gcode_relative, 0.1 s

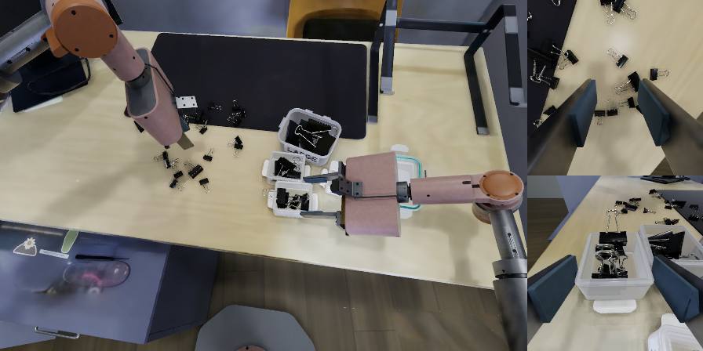R 480 -126 45, 0 90 -44, 100 0 1, 64. L 567 136 92, 0 -12 -99, -90 -43 6, 36. Camera 293 -95 569, 39 11 -91, 13 -99 -6

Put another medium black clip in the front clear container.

T1 G91 G1 X0.0 Y0.0 Z0.0 A0.0 B0.0 C0.0 S59.3
T2 G91 G1 X10.0 Y23.6 Z-1.0 A1.0 B0.1 C3.1 S35.3
